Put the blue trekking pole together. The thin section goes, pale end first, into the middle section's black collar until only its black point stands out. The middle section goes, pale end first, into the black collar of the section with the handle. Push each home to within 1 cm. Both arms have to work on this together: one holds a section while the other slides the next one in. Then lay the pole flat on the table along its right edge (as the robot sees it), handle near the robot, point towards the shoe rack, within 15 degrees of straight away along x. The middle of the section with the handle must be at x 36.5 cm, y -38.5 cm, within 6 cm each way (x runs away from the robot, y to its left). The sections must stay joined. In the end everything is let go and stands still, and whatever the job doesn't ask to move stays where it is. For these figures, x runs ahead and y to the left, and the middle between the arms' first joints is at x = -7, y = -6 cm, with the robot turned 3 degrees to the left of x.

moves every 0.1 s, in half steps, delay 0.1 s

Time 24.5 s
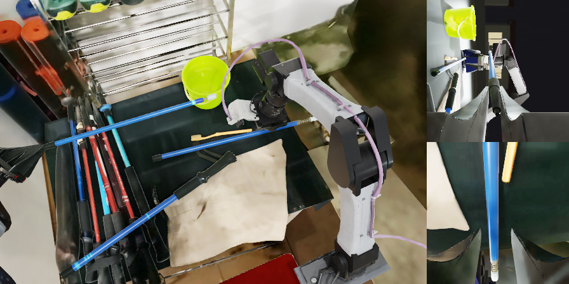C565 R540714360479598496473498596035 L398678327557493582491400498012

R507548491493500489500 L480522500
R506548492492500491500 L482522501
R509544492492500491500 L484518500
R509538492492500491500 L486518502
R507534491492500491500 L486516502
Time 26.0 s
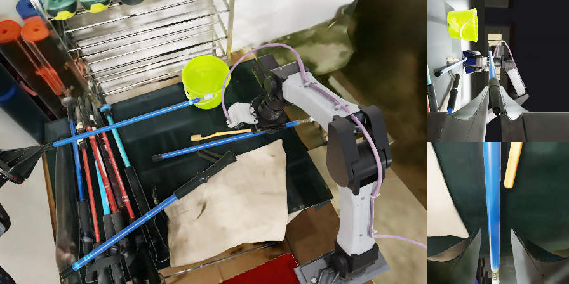C565 R540717360480598496473498596035 L396680327556494583490401499012

R506528492495500491500 L496506499
R508528493495500491500 L496506499
R508528493495500491500 L496506499
R509528495495500491500 L496506499
R509528495495500491500 L496504499
R508528493495500491500 L497504500
R508528493495500491500 L497502500
R508528493495500491500
R509528495495500491500
R508528493495500491500
R507526495493500492500
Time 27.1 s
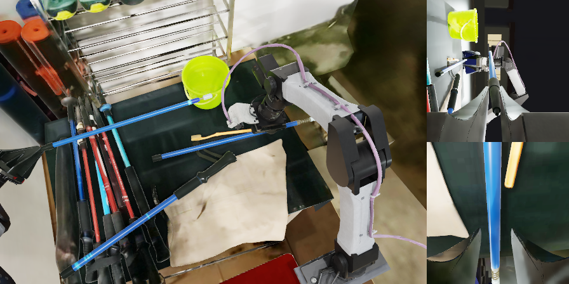C565 R540717360480598496473499596035 L395681327556494583490401500012

R507524495495500493500
R507522495495500493500
R505520497495500493500
R505520497495500493500
R505520497495500493500
R505520497495500493500
R505520497495500493500
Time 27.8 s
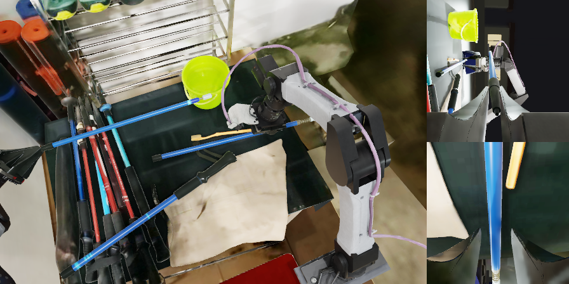C565 R541718360481598495473500596035 L395681327556494583490401500012

R504514498
R502504501
hold
hold
hold
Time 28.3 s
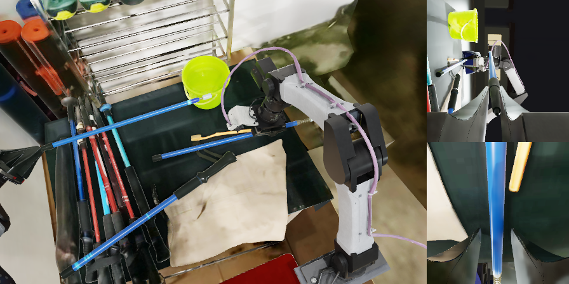C565 R541720360483598494473501596035 L395681327556494583490401500012

hold
hold
hold
hold
R497500500502500501465
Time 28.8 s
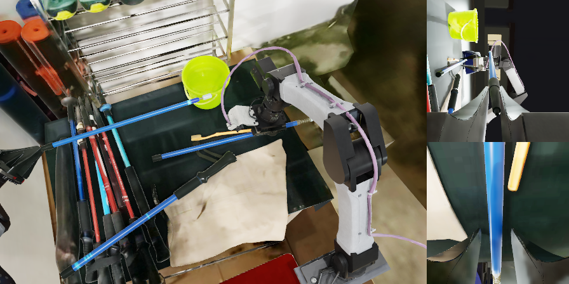C565 R541720360484598494473501596035 L395681327556494583490401500012

R497500500502500501465
R498500499499500502484
R498500496499500502487
R497500500500500503487
R498500499500500500487
R500488500
R502476501
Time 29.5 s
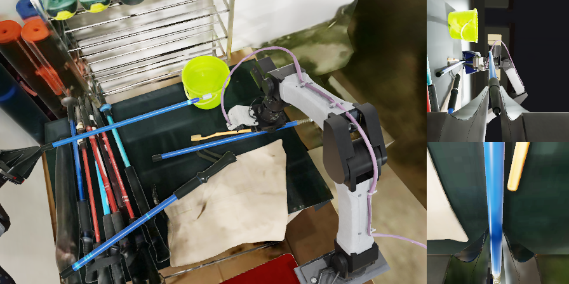C565 R541720360484598494473502596014 L395681327556494583490401500012

R511448506503500502490
R516422515509500505490
R515422520511500506490
R534418532527500511490
R555416540539502515490
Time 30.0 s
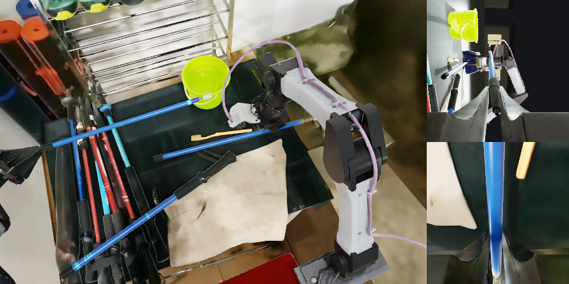C565 R543716359486598490473505596014 L395681327556494583490401500012

R557422532537502514490
R565432523537500514490
R568448523539498512490
R555460510528498509490
R559454513531498512490
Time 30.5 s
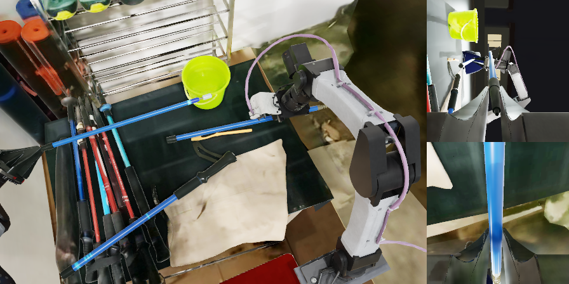C565 R555706366478597514476481595014 L395681327556494583490401500012

R559450519539496515490
R547454511533494513490
R553450511534494514490
R555452518539492515490
R542458508530492513490
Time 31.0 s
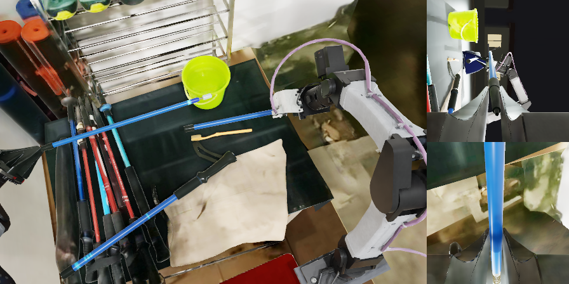C565 R567702372473590534479460589014 L395681327556494583490401500012

R548454510533492513490 L502502494
R550450514540490517490 L507502488
R537454508534490514490 L507504488
R545452507534490514490 L517506472
R547448514540488514490 L526508457
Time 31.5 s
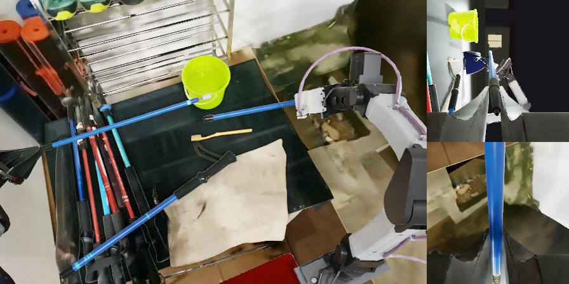C565 R580698377468580551483442579014 L395681327555494583490400499012

R533454506533488513490 L524502460
R541452507536488513490 L527484455
R544446512543486513490 L532470449506502505490
R531450506536486513490 L527468455506502505490
R536452503534486512490 L529474454
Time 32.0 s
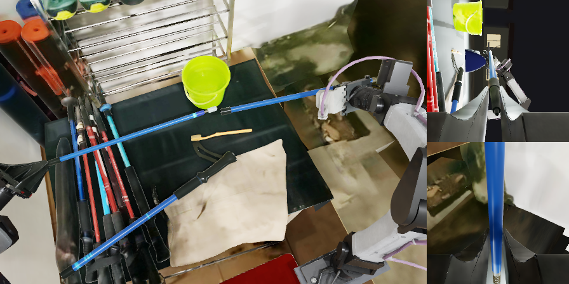C565 R592693382463565567485425564014 L399686319556494583489401501012

R535450507539484512490 L531480451
R529456505534484512490 L529480454
R526470500529486512490 L519476469
R514482498529484512490 L515474481
R512486497526486513490 L513474487
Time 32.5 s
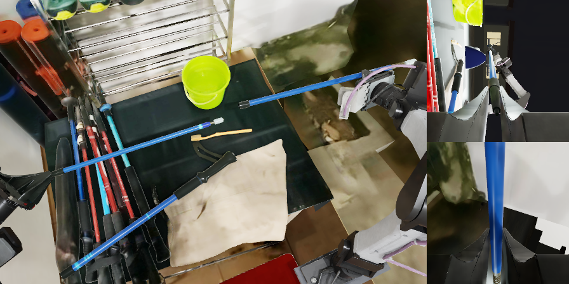C565 R602685387458546578486412544014 L402687313556494582488401501012

R506492489517488511490 L511474489
R490498484508490509490 L511474489
R478498480504490508490 L511474489
R475500480502494507490 L511474489
R475496480503494505490 L511474489
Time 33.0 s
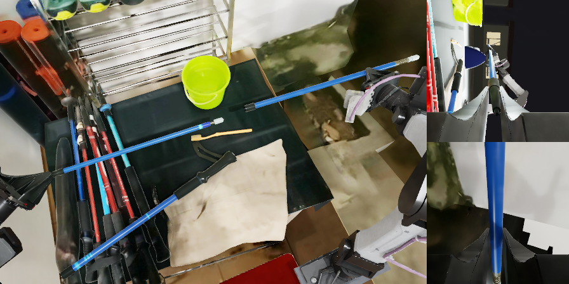C565 R604684388453538580487408537014 L402687313556494582488401501012

R475492480505496504490 L511474489
R472486481505496504490 L509476492
R472482483505496504490 L507488495
R480476484508498503490 L502498497
R486470486509498502490 L501504498
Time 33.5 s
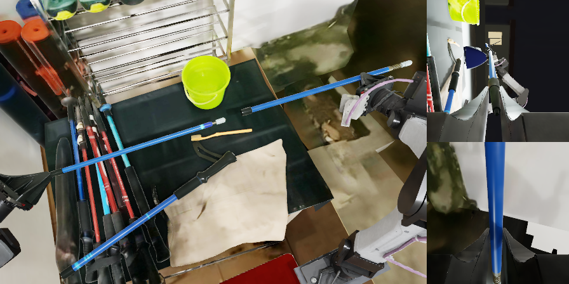C565 R601688386452538579489408538014 L404683312557494582490400499012

R488470486507498501490
R488468486507498501490
R490468487507498501490
R490468487507498501490
R488470486507498501490
R490470487507498501490
R490470487507498501490
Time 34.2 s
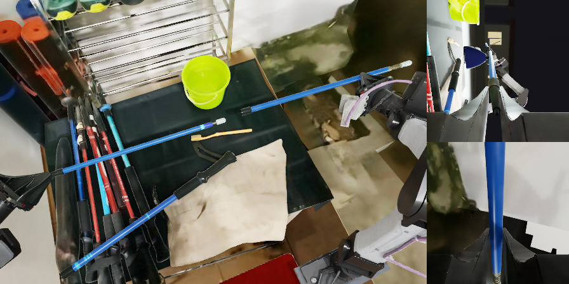C565 R601688386452538579489408538014 L404683312557494582490401499012

R490470487507498501490
R477474487507498501490
R468476485507498501490
R466482488507498501490
R477490490
R485492490
R486490492
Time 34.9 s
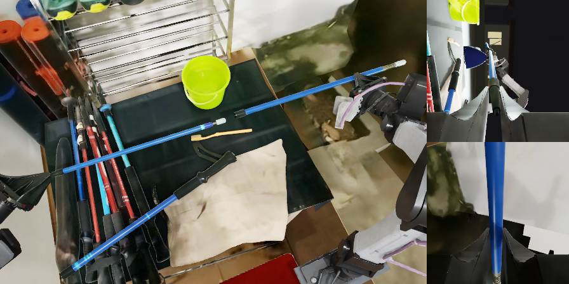C565 R596687385451536579489407536014 L404683312557494582490401499012

R482490491
R480490490
R482488491
R488486493
R493484492
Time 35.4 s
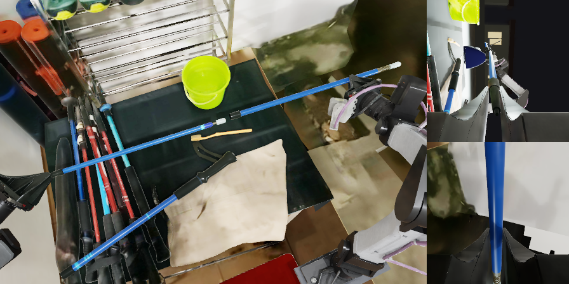C565 R593688385451537579489407536014 L404683312557494582490401499012

R496482492
R496482492
R496482492
R495482493
R495482493
R495482493
R495482493
R496482492
R497484495
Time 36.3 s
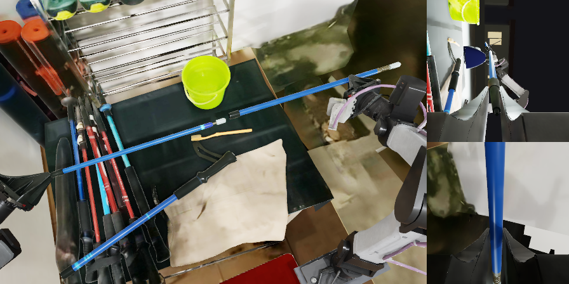C565 R593688384451536579489407536014 L404683312557494582490401499012

R498492496
R498498499
R498498499
R495500496
R492504497
R492504497
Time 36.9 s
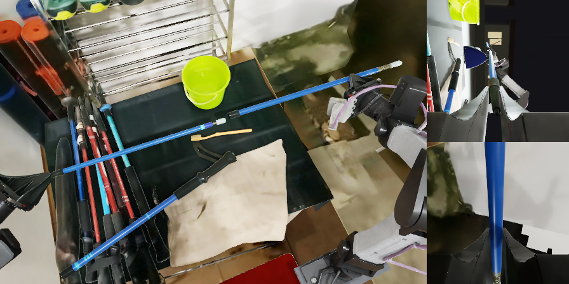C565 R592687384451535580489407534014 L404683312557494582490401499012

R497502498
hold
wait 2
R500502500
R500504500
hold
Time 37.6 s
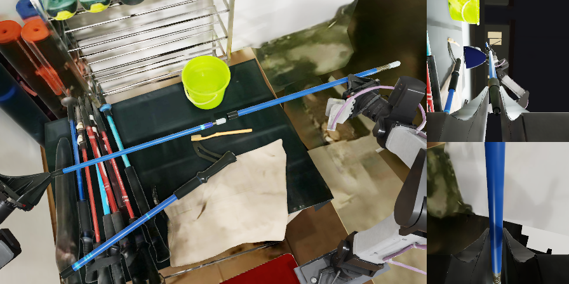C565 R592687384451535580489407534014 L404683312557494582490401499012

R500504500
R500504500
R500504500
R500504500
R500504500
R500504500
R500504500
R494504501
R487504500498498499490
R484504500
R484504500500496500490
R484504500
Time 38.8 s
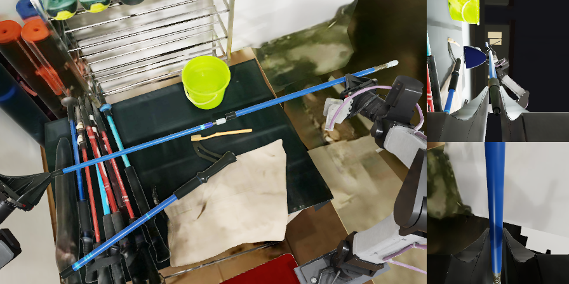C565 R590687384450535579488407534014 L404683312557494582490401499012

R487504500500496500490
R484504500497496500490
R484502500497496500490
R484502500
R490502500
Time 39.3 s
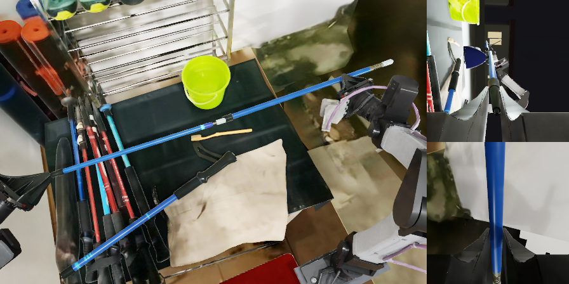C565 R587687384449535578488407533014 L404683312557494582490401499012

hold
hold
hold
L512500501
L522500502
L549498505500496500490
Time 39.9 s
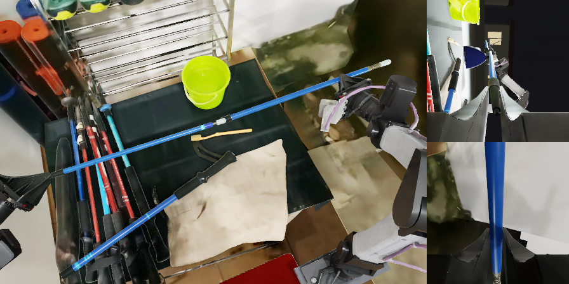C565 R586688384448535578487407534014 L404684311557494582489401500012

L571490510503494502490
L590480518505494507490
R500496503 L594474523508494509490
R500496503 L581476523510492510490
R500496503 L577482528508492509490
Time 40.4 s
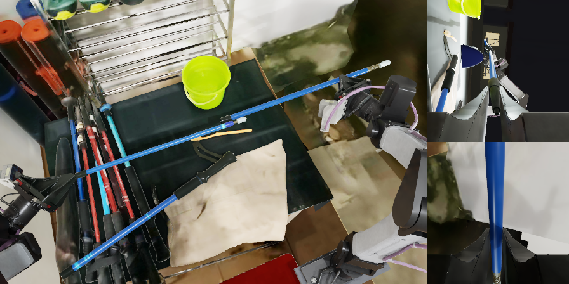C565 R586688384448536578488407535014 L419685312556495583486401504012

R500496503 L578484533508492506490
R500496503 L584484535508494506490
R500496503 L557484527508494506490
R500496503 L556482529508494506490
R500496503 L561482533508492506490
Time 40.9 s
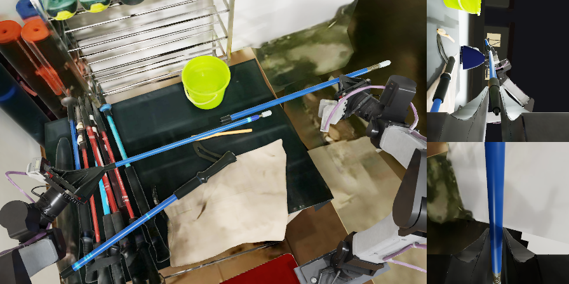C565 R586688384448536578488407535014 L434685317555496583487401503012

R500496503 L578482536506494505490
R500496503 L565482528506496505490
R500496503 L562482528508496506490
R500496503 L564480532508494506490
R500496503 L580480537508496506490
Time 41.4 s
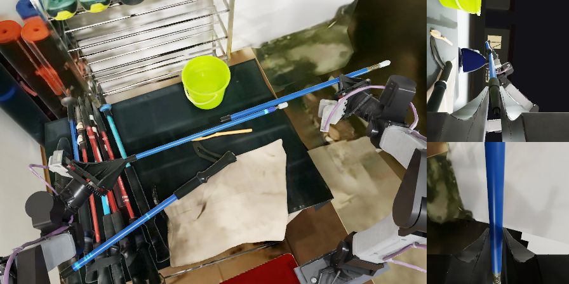C565 R586688384448536577488407535014 L447686322554496584488401503012

R500496503 L565478531508498506490
R502496501 L561474535511496506490
R502496501 L562470544511494506490
R502496501 L576470549511496506490
R502496501 L563476539511496506490
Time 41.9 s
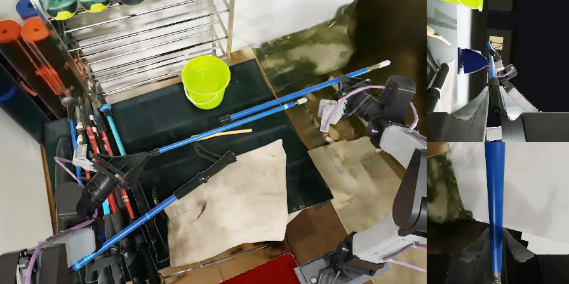C565 R586688384448536577488407535014 L461686327554498584489401505012

R502496501 L560480540509496505490
R500496503 L564488545508494503490
R502496501 L580492550508496503490
R502496501 L566494539506498505490
R502496501 L564496538505498504490
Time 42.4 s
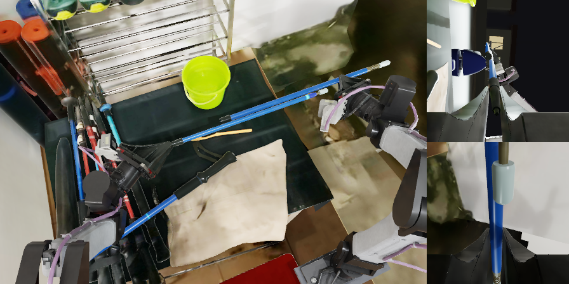C565 R586688384448536577488407535014 L475684333554497584490401503012

R500496503 L568492543506496502490
R500496503 L581490549508496503490
R502496501 L568492536506498502490
R502496501 L568492536508498503490
R502496501 L568490540506496502490
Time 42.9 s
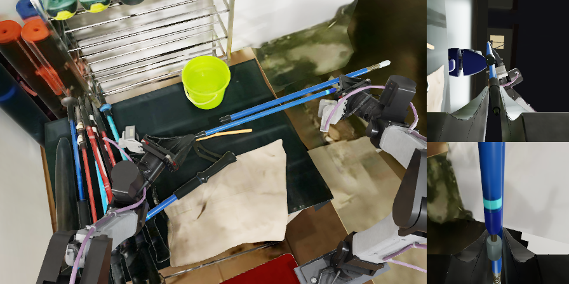C565 R586688384448536577488407535014 L488685338554497584490401503012

R500496503 L556492536506496502490
R502496501 L552490528508498503490
R500496503 L544490525508498503490
R500496503 L545492527505498504490
R502496501 L551492525505500504490
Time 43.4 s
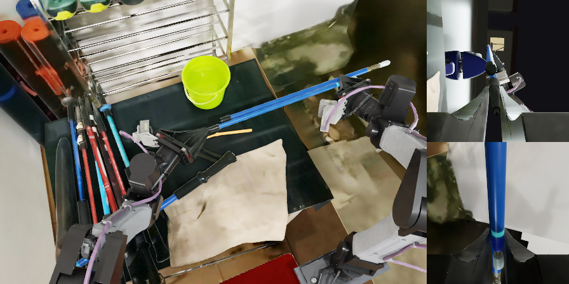C565 R586688384448536578488407535014 L497685343553497585490400503012

L541490519506500502490
L529490512508500503490
L518490509506500502490
L515490510506500502490
L515490510506500502490
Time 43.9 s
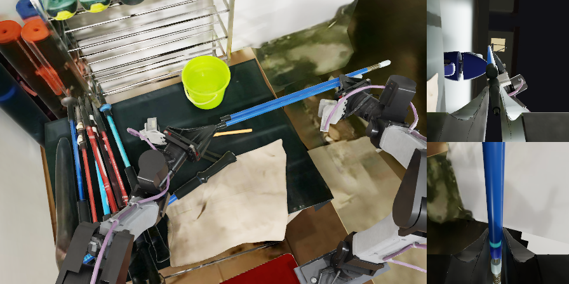C565 R586688384448536578488407535014 L500686345553498585491400503012

L517490508506500502536
L518490509506502502536
L517490508506502502527
L518490506506502502500
L518494506506502502500
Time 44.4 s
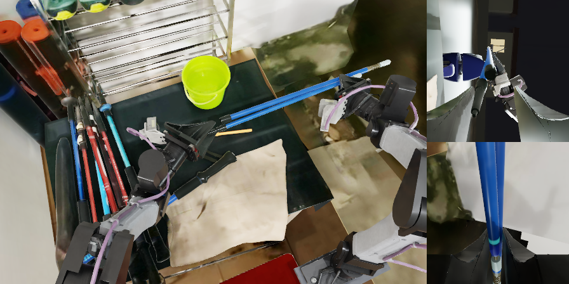C565 R586688384448536578487407535014 L500685345552497585491400502047

L518494506506502502500
L518494506506502502500
L520494510503490505500
L520494513502478507500
L522496514501464508500
L515492517500456510500
L506488518500448510500
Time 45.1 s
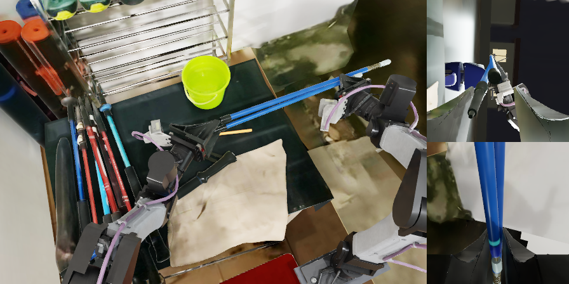C565 R586687384448536578487407534014 L503687347543500590492400503047

L498480519503444510500
L492470519504440508500
L491464521505440507500
L491458521508440506500
L491462521508440506500
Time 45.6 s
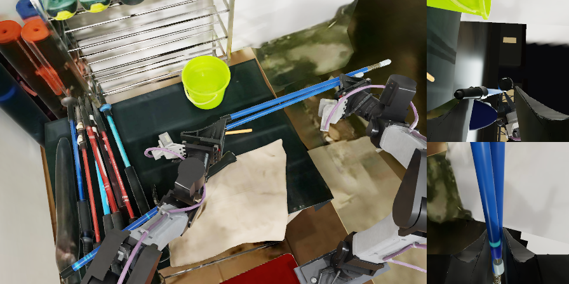C565 R586687384448536578487407534014 L506688349513504599497400505047

L489478517505446507500
L489496514501454506500
L488502509499470504500
L491500505499482504500
L495500503499490504500
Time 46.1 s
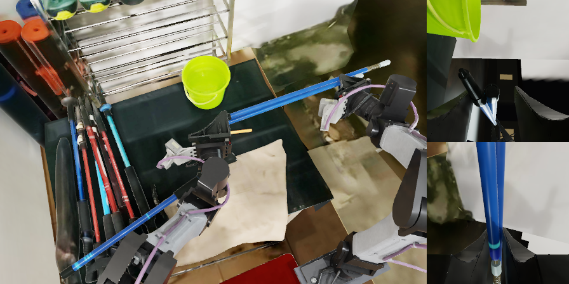C565 R586687384448536578488407535014 L505684351486501599498400501047

L499500504499494504500
L505500504
L508500503
L508500503
L508500503
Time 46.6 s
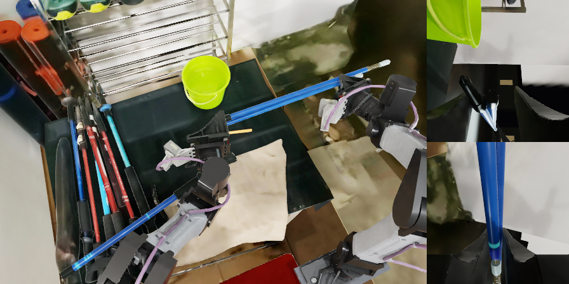C565 R586687384448536577488407534014 L504684352483501599498400501047

L508500503
L509500502
L507500501
L508500499
L508500499
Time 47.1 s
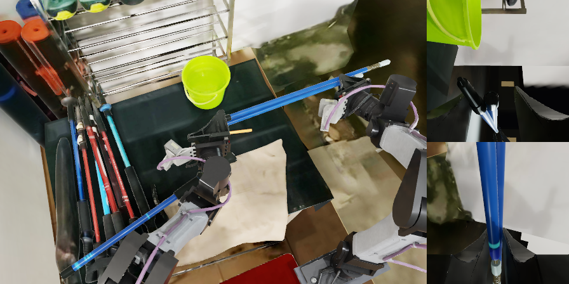C565 R586687384448536577488407534014 L504685352482501598499400501047

L508500499
L508500499
L507500501
L506500499
L504498498
L504500498
L504500498
hold
L504500498
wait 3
L501500498500506500500
L500500497500508500500
L498502496499518502500
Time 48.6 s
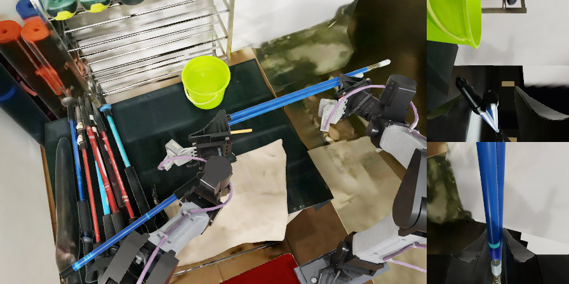C565 R586687384448536577488407534014 L505685352482501598500400501047

L495504493499528502500
L492504491497536500496
L483494492499538502500
L481478492501540498494
L484470488502540497500
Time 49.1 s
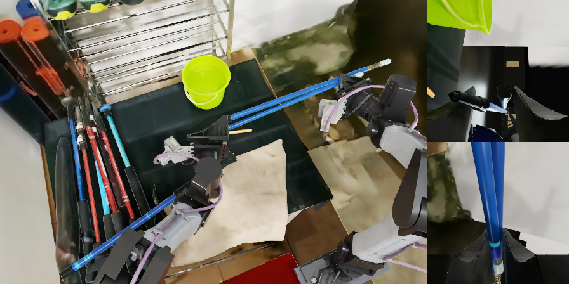C565 R586687384448536578487407534014 L506690351500505600501400505044

L487472485504542498500
L491474483504542498500
L489476481504544498495
L489476479504544498495
L489478479504544498495
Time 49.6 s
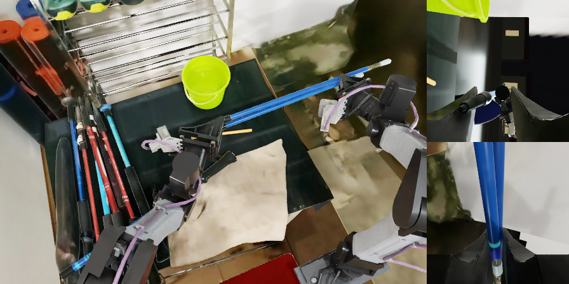C565 R586687384448536578487407534014 L505689351524504597500400504038

L489482476503542500500
L489482476504542498500
L490484477504542498500
L490484480504534498500
L492486484504528498500
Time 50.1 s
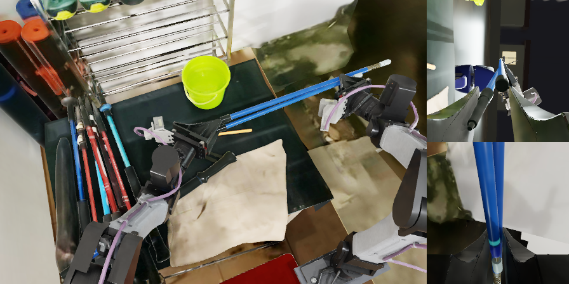C565 R586687384448536578488407535014 L503689349546504589499400504035

L496486489504518498500
L494486495504510498500
L490486500504506498500
L488486503
L486486504
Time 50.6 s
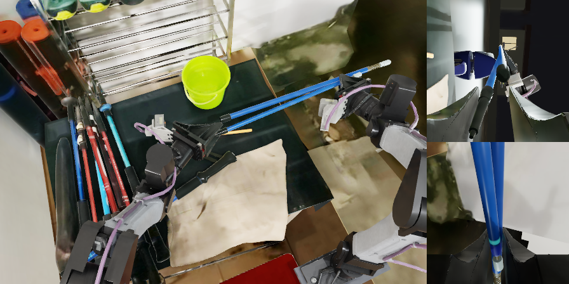C565 R586688384448536578488407535014 L504688347554503584499400504035

L483488505
L483488505
L483488505
L483488505
L483488505
L483488505
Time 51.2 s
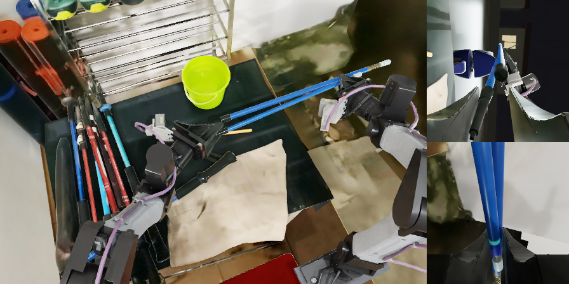C565 R586687384448536578488407535014 L505688346555503584499400504035

L482488506
L485490506
L489492504
L496492502
L497494500
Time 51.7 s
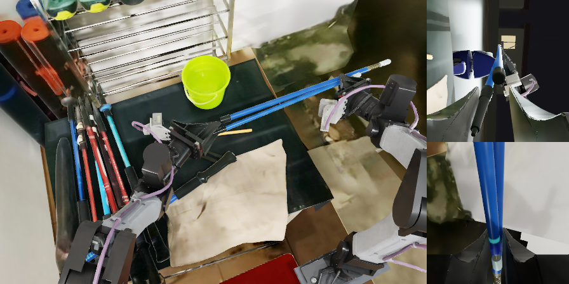C565 R586687384448536578487407534014 L503688347555502584499400503035

L496494502
L496494502
L496494502
L496494502
L497494500
L496494502
L497496500
L497496500
L497496500
L496496499501498496494
L494496495503498490494
